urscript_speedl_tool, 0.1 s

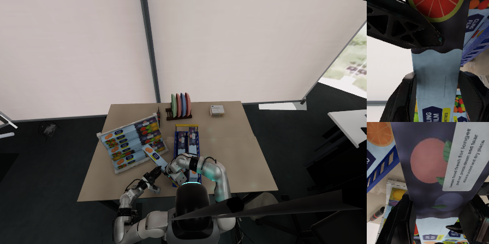R -66 854 334, -25 93 25, -70 1 -71, 37. L -112 861 345, 70 1 72, 0 100 -1, 39. Camera 1020, 1 79 62, 100 -2 0

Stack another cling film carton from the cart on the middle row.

speedl(in_tool([-0.007, -0.003, -0.004, -0.05, -0.03, 0.06]), a=5) # right
rq_move(173) # right
speedl(in_tool([-0.004, 0.001, -0.016, 0.00, 0.00, 0.00]), a=5) # left
rq_move(171) # left
